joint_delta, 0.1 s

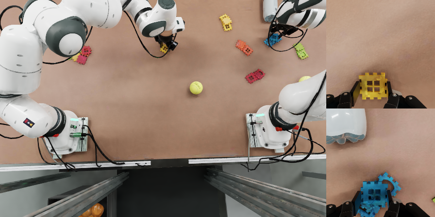R joints -10 18 -2 -140 4 159 -1, 474 -631 32, 1 0 -100, -24 -97 0, 49. L joints -38 47 -16 -94 19 138 -29, 424 -5 14, 0 0 -100, -56 -83 0, 50. Camera -168 23 1052, 22 -1 -97, -3 -100 0

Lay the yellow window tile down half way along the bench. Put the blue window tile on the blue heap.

R502497498499497493503520 L500500500500500500500511
